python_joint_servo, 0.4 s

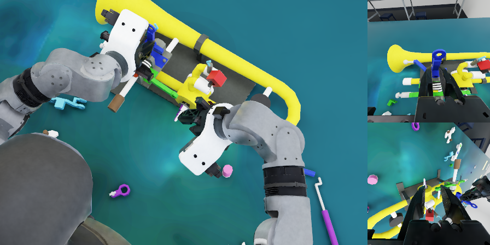R joints -66 -57 43 14 -3 -55 64, 285 -64 162, 7 63 -77, 12 76 64, 28. L joints -64 37 -28 -8 -98 53 68, 396 63 191, 84 -11 -54, -15 -99 -3, 12. Camera 6 -175 949, 33 14 -93, 40 -92 0
right.servo_j([-1.147, -1.001, 0.744, 0.244, -0.045, -0.961, 1.118])
right.gripper.move(0.028)
left.servo_j([-1.108, 0.644, -0.482, -0.136, -1.705, 0.931, 1.189])
left.gripper.move(0.012)

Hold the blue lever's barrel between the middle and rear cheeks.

right.gripper.move(0.029)
left.servo_j([-1.075, 0.591, -0.438, -0.137, -1.612, 0.964, 1.159])
left.gripper.move(0.000)
